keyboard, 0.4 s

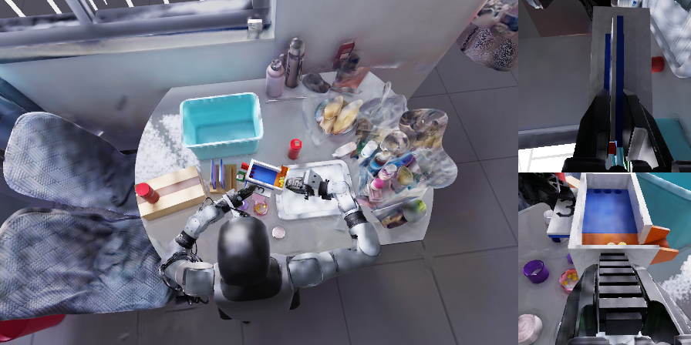R 101 897 320, -90 35 27, 29 2 96, 22. L -24 891 303, 82 10 56, -13 99 2, 8. Camera 1068, -1 93 37, 100 1 0

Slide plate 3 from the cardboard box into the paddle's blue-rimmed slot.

R> f1 e1 x22 L> a1 f1 s2 k1 x3
